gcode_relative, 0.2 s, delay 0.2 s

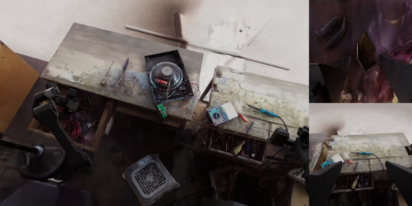R 354 -403 300, 79 0 -62, -1 -100 -1, 86. L 300 661 -98, 20 -16 -97, -98 -2 -20, 56. Camera -11 41 1062, 39 12 -91, 31 -95 0

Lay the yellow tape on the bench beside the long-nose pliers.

T2 G91 G1 X-16.9 Y-36.7 Z13.2 A-1.3 B1.1 C0.5 S58.0
